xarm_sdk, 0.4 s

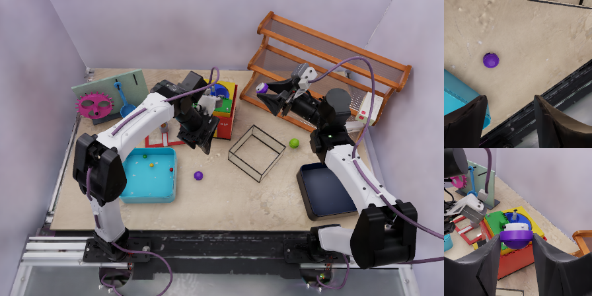R 372 -127 341, 59 81 8, 79 -59 14, 35. L 290 55 165, 4 -38 -92, -51 -80 31, 53. Camera -155 3 963, 48 -2 -88, 0 -100 2
right.set_servo_cartesian([371.7, -127.2, 341.0, 58.3, -80.8, 175.2])
right.set_gripper_position(336)
left.set_servo_cartesian([289.7, 54.5, 164.5, 161.6, -13.3, -28.3])
left.set_gripper_position(506)

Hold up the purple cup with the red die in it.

right.set_servo_cartesian([375.6, -129.2, 342.5, 58.9, -81.2, 174.3])
right.set_gripper_position(0)
left.set_servo_cartesian([279.4, 56.8, 72.8, 179.9, -0.8, -39.4])
left.set_gripper_position(504)
